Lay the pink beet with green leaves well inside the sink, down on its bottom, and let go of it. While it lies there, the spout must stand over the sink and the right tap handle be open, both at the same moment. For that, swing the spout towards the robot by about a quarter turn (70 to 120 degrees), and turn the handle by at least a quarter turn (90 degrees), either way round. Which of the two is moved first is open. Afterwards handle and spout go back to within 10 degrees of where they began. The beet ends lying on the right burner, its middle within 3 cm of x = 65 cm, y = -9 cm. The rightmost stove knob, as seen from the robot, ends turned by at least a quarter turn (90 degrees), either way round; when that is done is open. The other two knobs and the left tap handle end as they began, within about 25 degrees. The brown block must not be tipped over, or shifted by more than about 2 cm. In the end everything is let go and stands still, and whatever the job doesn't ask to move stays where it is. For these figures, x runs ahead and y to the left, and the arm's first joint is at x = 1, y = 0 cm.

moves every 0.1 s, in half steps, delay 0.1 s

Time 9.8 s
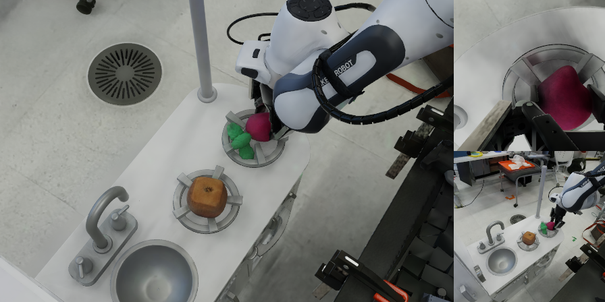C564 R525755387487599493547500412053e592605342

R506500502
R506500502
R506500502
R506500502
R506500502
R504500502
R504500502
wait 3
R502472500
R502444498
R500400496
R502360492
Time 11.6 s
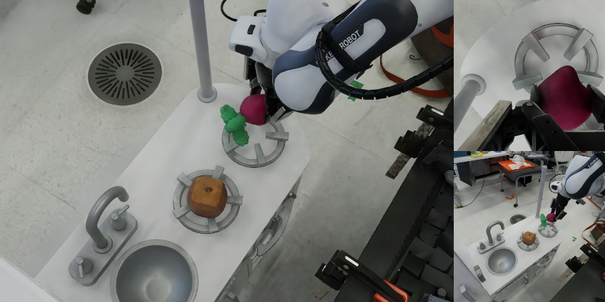C564 R517732381487599495542501409053e587585339

R428460336498536490490
R426480336500538490490
R424484346502538490490
R422484356502538492490
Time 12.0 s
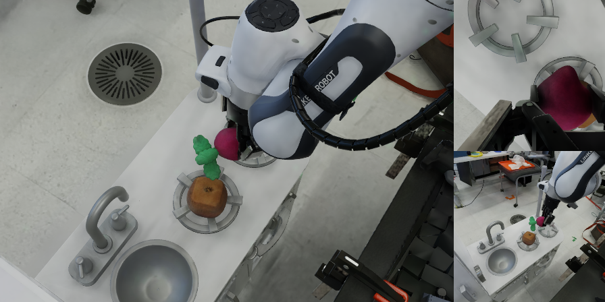C564 R506731359489599496529499404053e576578329

R422480362502540492490
R420480364502540492490
R418480364502540492490
R416484364502538492490
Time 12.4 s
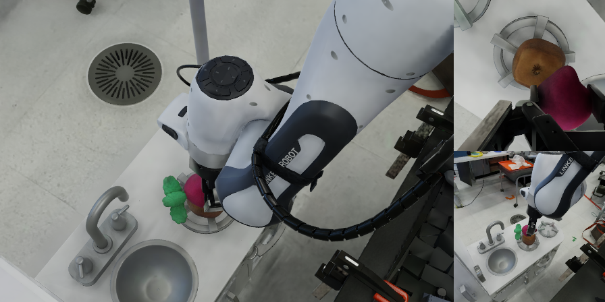C564 R492730334492600498510499400053e564577312

R417502370502538494490
R419522378502536494490
R433562402502530496490
R444600425502524498490
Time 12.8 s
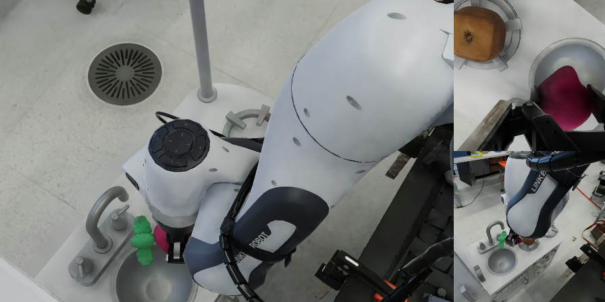C564 R481731316492600500497500400053e558580300

R463630457502518500490
R473648479500512502490
R478618497500510504490
R476580503500508504490
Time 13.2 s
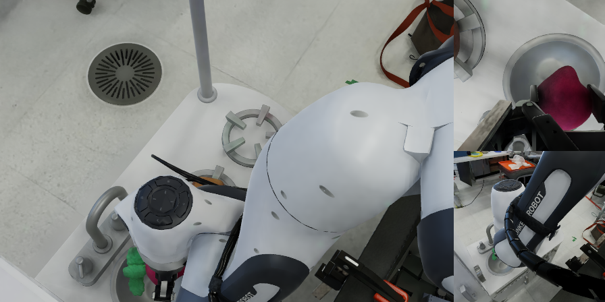C564 R480748310493600501492500400053e555593293

R474540505500508504490
R472514501500506504490
R476502499500506502490
R482500498498506500490
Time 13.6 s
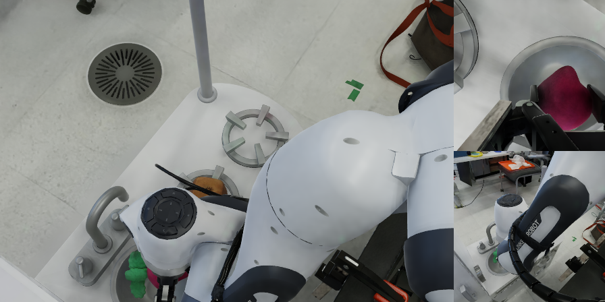C564 R478753311491600502492501400053e556601293

R488502496498506500490
R492506494498506498490
R494506494498506498490
R494506494498506498490
